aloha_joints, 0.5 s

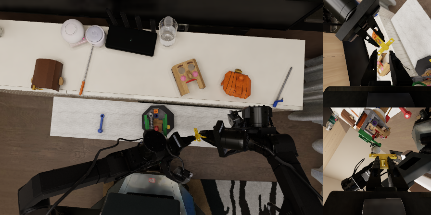R joints 7 93 -83 51 53 56, 335 -169 220, -1 81 -58, -76 -38 -52, 13. L joints -62 110 -84 -7 4 93, 322 -128 236, 30 -80 -52, -54 31 -78, 23. Camera 384 -34 870, 5 1 -100, 8 -100 -1
[-1.075, 1.916, -1.473, -0.124, 0.074, 1.625, 0.24, 0.130, 1.615, -1.457, 0.889, 0.923, 0.975, 0.13]

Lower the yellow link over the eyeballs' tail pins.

[-1.068, 1.953, -1.506, -0.113, 0.074, 1.621, 0.00, 0.129, 1.616, -1.457, 0.890, 0.921, 0.973, 0.00]
